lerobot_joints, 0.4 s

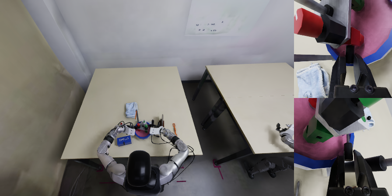R joints -76 -60 88 14 39 -15 12, 382 -61 101, 56 71 -42, 74 -20 65, 13. L joints -72 62 -71 21 -22 -22 -42, 359 74 103, 34 -70 -63, -76 19 -62, 13. Camera -65 -41 1072, 62 1 -79, 0 -100 -2
{"right_j1.pos": -76.0, "right_j2.pos": -59.8, "right_j3.pos": 88.1, "right_j4.pos": 13.5, "right_j5.pos": 38.7, "right_j6.pos": -15.0, "right_j7.pos": 12.0, "right_grip.pos": 17, "left_j1.pos": -71.6, "left_j2.pos": 62.2, "left_j3.pos": -70.6, "left_j4.pos": 21.2, "left_j5.pos": -22.2, "left_j6.pos": -21.8, "left_j7.pos": -42.0, "left_grip.pos": 17}

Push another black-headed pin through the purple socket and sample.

{"right_j1.pos": -77.1, "right_j2.pos": -56.6, "right_j3.pos": 87.6, "right_j4.pos": 14.7, "right_j5.pos": 39.4, "right_j6.pos": -13.6, "right_j7.pos": 11.9, "right_grip.pos": 0, "left_j1.pos": -71.6, "left_j2.pos": 62.2, "left_j3.pos": -70.6, "left_j4.pos": 21.2, "left_j5.pos": -22.2, "left_j6.pos": -21.8, "left_j7.pos": -42.0, "left_grip.pos": 0}
